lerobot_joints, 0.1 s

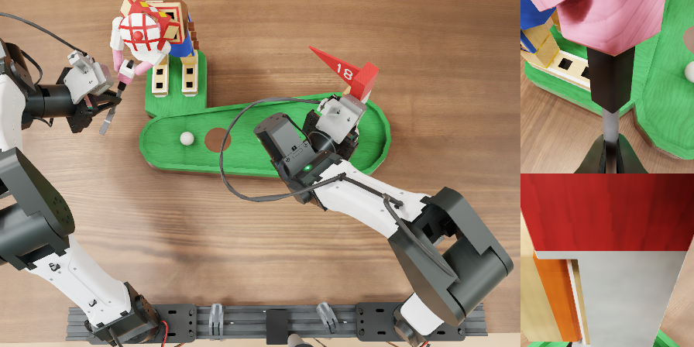R joints 40 103 55 -7 76 52, 375 -148 152, 73 -65 -21, -66 -75 5, 16. L joints 25 117 92 -62 47 89, 415 308 129, 35 -65 -67, -90 -44 -4, 8. Camera 32 22 907, 28 1 -96, -1 -100 -1
{"right_j1.pos": 40.0, "right_j2.pos": 103.0, "right_j3.pos": 54.9, "right_j4.pos": -7.5, "right_j5.pos": 75.9, "right_j6.pos": 51.6, "right_grip.pos": 16, "left_j1.pos": 24.5, "left_j2.pos": 117.3, "left_j3.pos": 92.3, "left_j4.pos": -61.7, "left_j5.pos": 47.5, "left_j6.pos": 89.2, "left_grip.pos": 8}

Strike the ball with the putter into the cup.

{"right_j1.pos": 40.0, "right_j2.pos": 104.0, "right_j3.pos": 56.2, "right_j4.pos": -7.9, "right_j5.pos": 74.7, "right_j6.pos": 51.5, "right_grip.pos": 0, "left_j1.pos": 24.5, "left_j2.pos": 117.3, "left_j3.pos": 92.3, "left_j4.pos": -61.7, "left_j5.pos": 47.5, "left_j6.pos": 89.2, "left_grip.pos": 1}
